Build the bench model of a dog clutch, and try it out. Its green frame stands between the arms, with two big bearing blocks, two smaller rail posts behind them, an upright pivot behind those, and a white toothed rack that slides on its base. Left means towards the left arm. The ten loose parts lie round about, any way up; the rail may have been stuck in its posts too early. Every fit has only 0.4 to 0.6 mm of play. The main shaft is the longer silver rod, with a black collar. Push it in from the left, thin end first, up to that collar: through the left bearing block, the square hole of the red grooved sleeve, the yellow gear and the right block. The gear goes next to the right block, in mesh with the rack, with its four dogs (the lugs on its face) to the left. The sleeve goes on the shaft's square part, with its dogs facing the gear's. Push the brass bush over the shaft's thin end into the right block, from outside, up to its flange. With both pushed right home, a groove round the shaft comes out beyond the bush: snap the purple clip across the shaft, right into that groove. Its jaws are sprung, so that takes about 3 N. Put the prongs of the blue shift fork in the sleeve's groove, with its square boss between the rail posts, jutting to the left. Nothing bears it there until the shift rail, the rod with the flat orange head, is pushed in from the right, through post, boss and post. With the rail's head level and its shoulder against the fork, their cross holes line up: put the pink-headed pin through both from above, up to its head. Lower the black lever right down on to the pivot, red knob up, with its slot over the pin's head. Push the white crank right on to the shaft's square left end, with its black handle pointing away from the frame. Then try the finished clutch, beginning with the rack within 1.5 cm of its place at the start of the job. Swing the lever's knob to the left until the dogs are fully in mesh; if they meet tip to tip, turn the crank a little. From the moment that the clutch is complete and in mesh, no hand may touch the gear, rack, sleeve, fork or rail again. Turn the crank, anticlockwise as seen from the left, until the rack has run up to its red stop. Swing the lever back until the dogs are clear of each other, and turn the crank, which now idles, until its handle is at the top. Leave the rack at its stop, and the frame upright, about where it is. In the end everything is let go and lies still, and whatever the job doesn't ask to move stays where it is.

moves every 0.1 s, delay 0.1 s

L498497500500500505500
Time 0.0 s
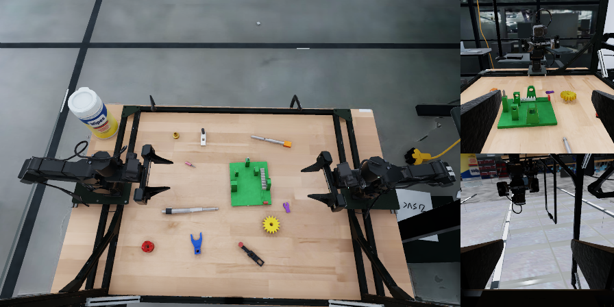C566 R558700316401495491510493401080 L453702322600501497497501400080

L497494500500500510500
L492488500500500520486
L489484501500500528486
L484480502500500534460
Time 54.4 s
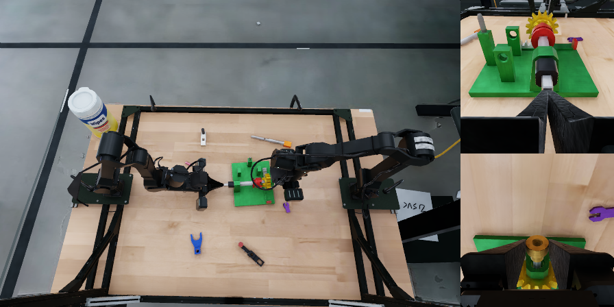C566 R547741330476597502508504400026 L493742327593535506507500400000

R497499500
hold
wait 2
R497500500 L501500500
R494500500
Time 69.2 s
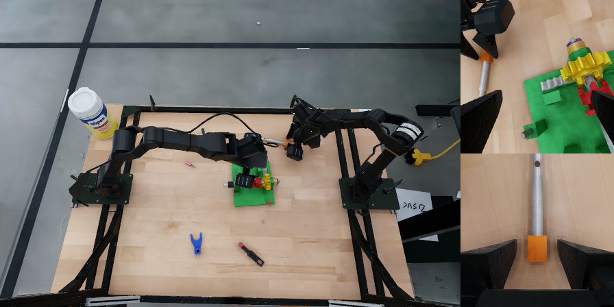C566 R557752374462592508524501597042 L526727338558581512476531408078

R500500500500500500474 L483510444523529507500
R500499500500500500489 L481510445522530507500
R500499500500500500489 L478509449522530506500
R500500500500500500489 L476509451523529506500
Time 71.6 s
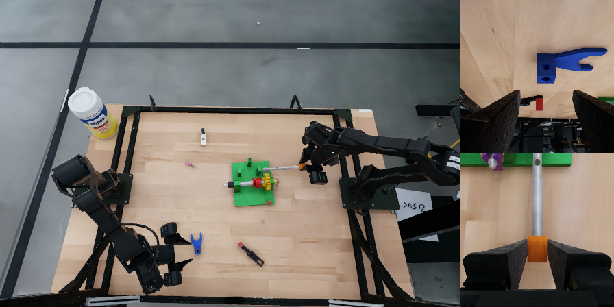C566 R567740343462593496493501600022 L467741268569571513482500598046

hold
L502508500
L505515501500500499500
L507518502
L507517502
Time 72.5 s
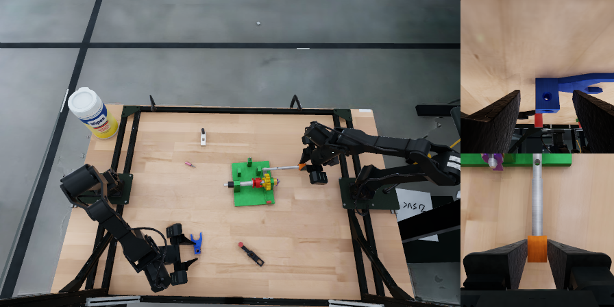C566 R567740343463593496493501600022 L470750268570571513481500598040

L501500501500500500475
L500500500500500500489
L499501500500500500489
L500500500500500500489
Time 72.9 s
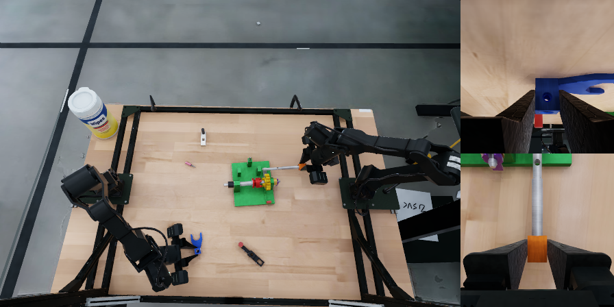C566 R567740343463593496493501600022 L471750269570570513481500598020

L503491502498498499490
L505483503496496499490
L517473510489487497490
L526469516483479494490
L532470522478473492490
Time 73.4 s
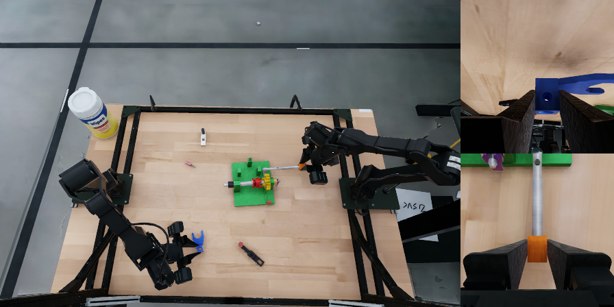C566 R567740343463593496493501600022 L475743271570570515470510595020

L534473525477471492490
L533475529476471491490
L533476531476472490490
L531478533477472489490
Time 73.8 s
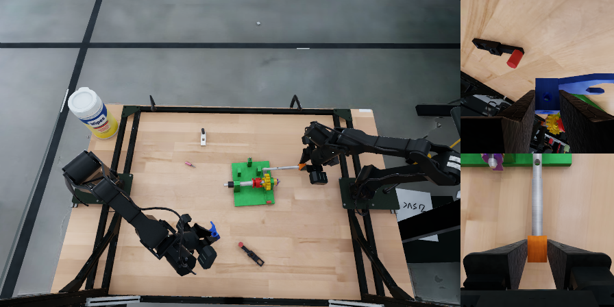C566 R567740343463593496493501600022 L489733281570568522439541568020

L531478535477472488490
L528480538477472488490
L527480540477472487490
L526480542477473486490
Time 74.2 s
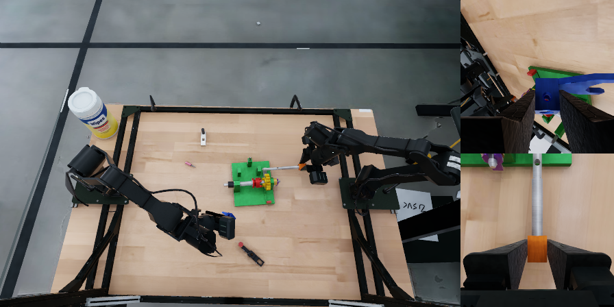C566 R567740343463593496493501600022 L501725295571565529429567523020

L524480544478473485490
L522481546478473484490
L520482548478473484490
L518486550479473483490
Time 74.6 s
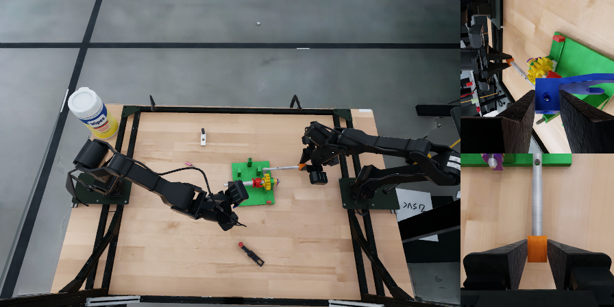C566 R567740343463593496493501600022 L511718313570561537445580475020

L516488551479473482490
L513499551480475481490
L511508552481476481490
L507522540485481485490
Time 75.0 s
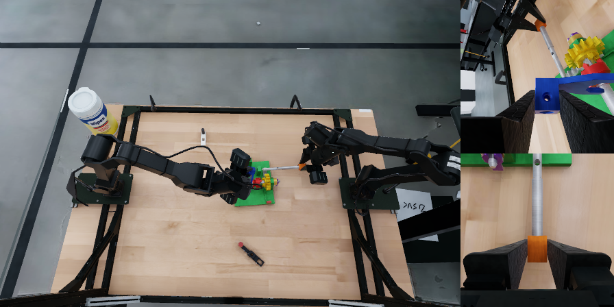C566 R567740343463593496493501600022 L518715333569556547481576438020

L504530529488485488490
L502527513493491493490
L501520503497496497490
L500509499
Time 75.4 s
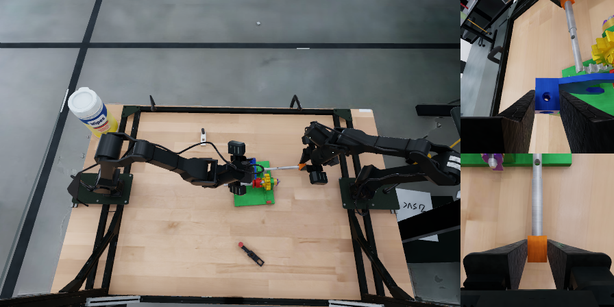C566 R567740343463593496493501600022 L519725344567553552505567426020

L500503499
hold
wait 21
L499501499499500499506
L498503497497500499500
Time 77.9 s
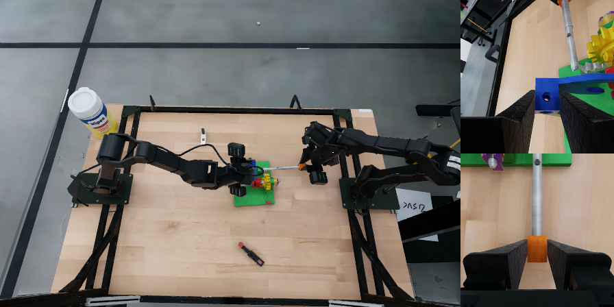C566 R567740343463593496493501600022 L519727343567553552505567426020

L498506496495500499500
L500507495494500499500
L501509495492500499500
L501510496490501499500
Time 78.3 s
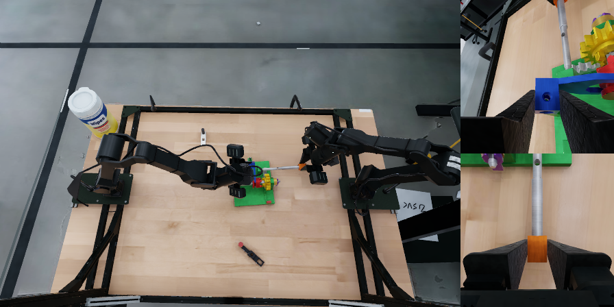C566 R567740343463593496493501600022 L518729342567556549506561421020

L501513497484501499500
L501515497479501498500
L501515500473501497500
L501515501470502497500
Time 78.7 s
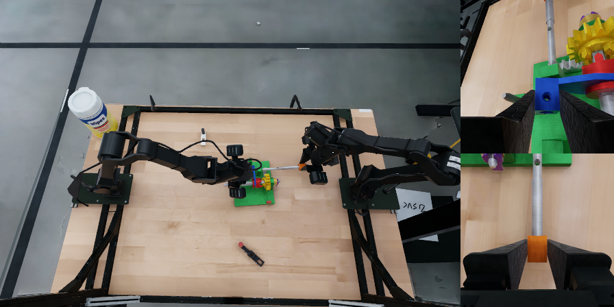C566 R567740343463593496493501600022 L518734340568565534507541409020

L500513502473502498500
L500510501478501498500
L500507499484501498500
L500505499489501499500
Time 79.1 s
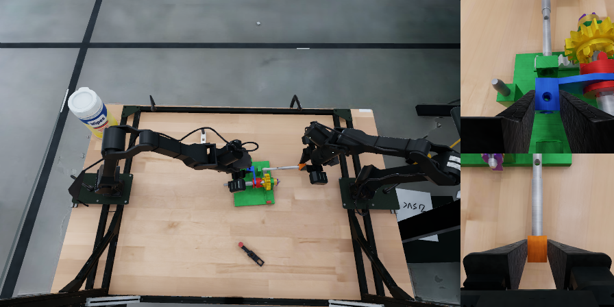C566 R567740343463593496493501600022 L518739341570571511508507401020

L500503499495501500500
hold
hold
hold
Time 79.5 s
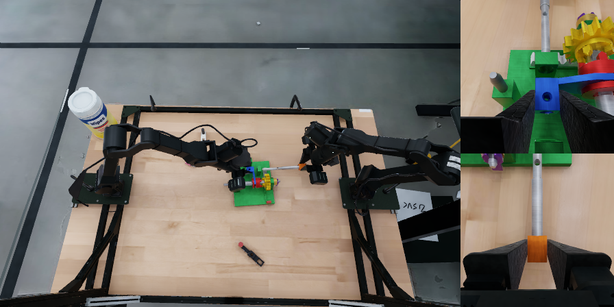C566 R567740343463593496493501600022 L518740341570571505508499400020

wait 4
R495500500499499502490 L500500499501500500500
R491501500 L500501500502499500500
R487501500
R484499499
R484499499500501501507
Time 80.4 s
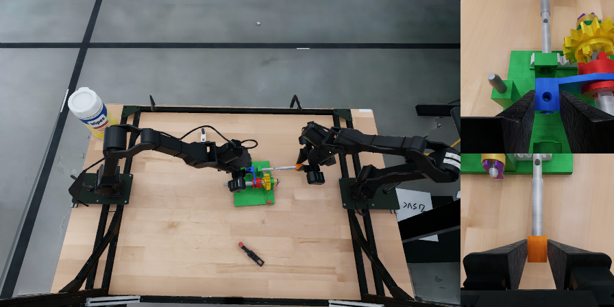C566 R564741343461592495491502600022 L519740341570571507509501400020

R485499499
R488499499
R489499499
R490500500
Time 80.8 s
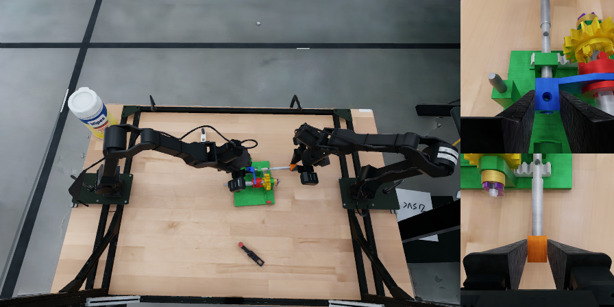C566 R558741343461592495492502600022 L518740341570571507509501400020

R491500500
R495499500
R498499500
hold
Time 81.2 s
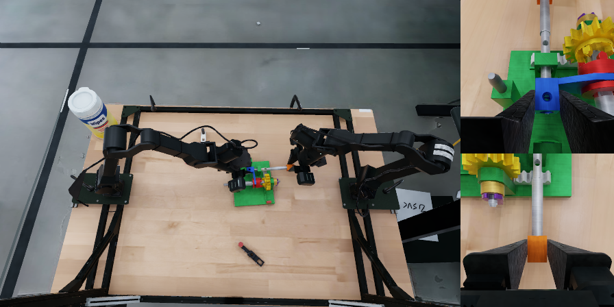C566 R556741342461592496492501600022 L518740341570571507509501400020

hold
R493500500
R486499499 L499499500
R482499499
R481499499
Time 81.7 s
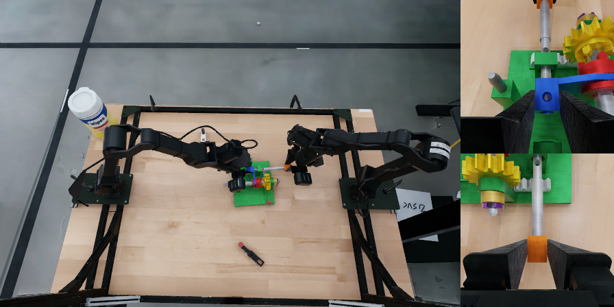C566 R552741342461592496492501600022 L518740341570571507509501400020

R485499499
R489500499
R491500499
R491500499
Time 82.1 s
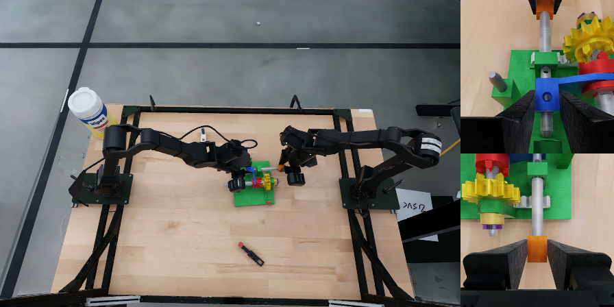C566 R547740342461592496492501600022 L518740341570571507509501400020

R489500499
R487500499
R487499499
R487500499
